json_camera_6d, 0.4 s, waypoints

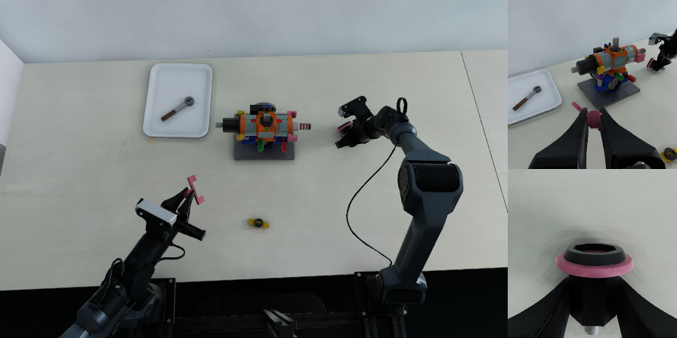R 292 -102 1074, -18 5 98, 87 -46 18, 36. L -151 58 811, 43 -74 52, 89 43 -14, 14. Camera 993, 1 -34 -94
{"right": {"position": [0.292, -0.102, 1.074], "rotation": [-0.464, -0.885, -0.045, 0.867, -0.463, 0.183], "gripper": 0.036}, "left": {"position": [-0.151, 0.058, 0.811], "rotation": [0.115, -0.524, -0.844, 0.894, 0.425, -0.142], "gripper": 0.014}}

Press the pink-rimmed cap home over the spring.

{"right": {"position": [0.293, -0.100, 1.064], "rotation": [-0.466, -0.884, -0.032, 0.868, -0.463, 0.180], "gripper": 0.053}, "left": {"position": [-0.151, 0.059, 0.811], "rotation": [0.115, -0.524, -0.844, 0.894, 0.424, -0.141], "gripper": 0.000}}
